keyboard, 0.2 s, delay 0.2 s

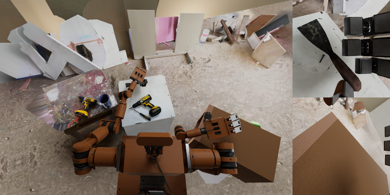R 478 1028 408, 5 85 53, -81 -28 52, 114, tips -129 -30 147, -226 -162 111, -204 -195 108, -175 -220 96. L -86 1246 880, -31 94 -13, -46 -3 89, 12, tips -136 64 124, -129 99 113, -83 104 113, -60 128 102. Camera 1310, -1 87 49, 100 2 0

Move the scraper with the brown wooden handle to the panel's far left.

L> a15 f18 w9 q5 x1
